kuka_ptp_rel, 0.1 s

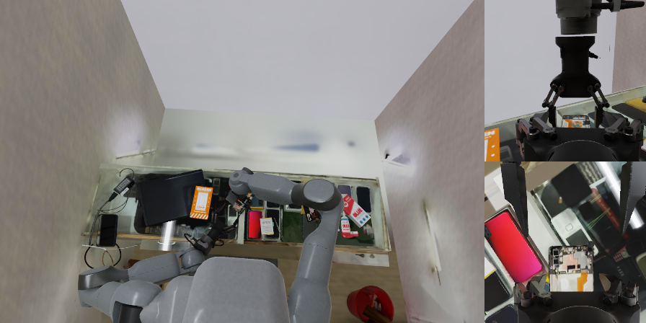R joints 25 73 -92 82 6 -7 -58, 454 -20 32, 0 0 -100, 50 86 0, 81. L joints 52 -42 42 -108 -28 -13 -37, 393 15 107, 85 -49 -18, -50 -87 0, 88. Camera 74 -36 1360, 42 1 -91, 6 -100 1

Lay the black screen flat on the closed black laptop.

R: PTP_REL {A1 -0.45, A2 0.18, A3 -0.15, A4 -0.38, A5 -0.15, A6 0.04, A7 0.27}
R: GRIP(82.6)
L: GRIP(89.4)
